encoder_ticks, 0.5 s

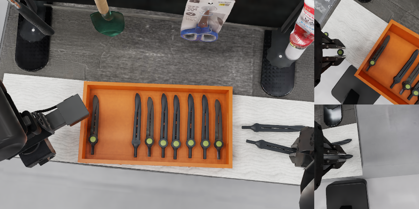R joints -20 -40 44 -89 -144 -38 -70, 412 -316 42, 5 0 -100, -99 14 -5, 13. L joints -61 42 -93 -91 68 68 3, 373 228 46, 0 0 -100, -81 -59 0, 20. Camera 298 -21 950, 21 2 -98, 9 -100 0
1825,1589,2545,1033,414,1614,1252,13,1349,2529,993,1008,2823,2824,2087,20

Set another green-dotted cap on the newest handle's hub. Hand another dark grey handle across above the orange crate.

1859,1474,2537,924,412,1791,1308,1,1284,2454,959,971,2781,2867,2031,10
